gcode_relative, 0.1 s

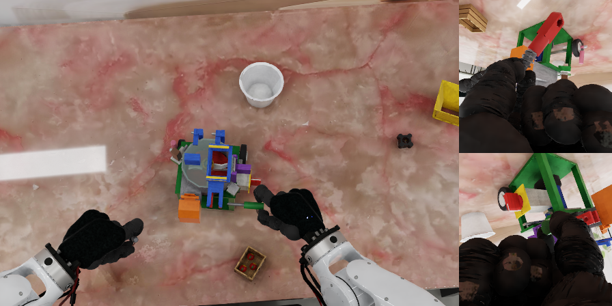R 360 -101 136, 20 85 -49, -97 12 -20, 11, tips 18 -133 194, 12 -158 193, 8 -122 129, 21 -120 123, 32 -118 111. L 308 134 164, -12 -75 -65, 94 -31 17, 7, tips 1 132 184, -4 156 186, -1 122 126, 9 123 120, 18 125 100. Camera 79 -20 1214, 34 -3 -94, -9 -100 0

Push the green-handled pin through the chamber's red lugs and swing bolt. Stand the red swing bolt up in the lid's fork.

T1 G91 G1 X0.0 Y0.0 Z0.0 A0.0 B0.0 C0.0 S2.5
T2 G91 G1 X0.7 Y-25.8 Z9.7 A-4.1 B3.5 C2.7 S0.0
